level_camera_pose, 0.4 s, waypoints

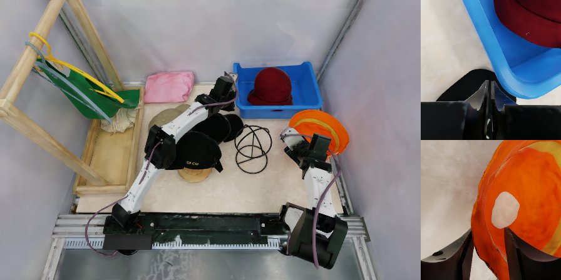R 355 875 440, -2 69 72, 72 -48 49, 38. L 84 864 691, 46 59 66, 88 -20 -43, 0. Camera 983, -2 87 50, 100 2 0
R589719360498569572572452549038 L521716423546559566588480457000

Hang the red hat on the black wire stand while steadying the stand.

R589706358497570571574454549038
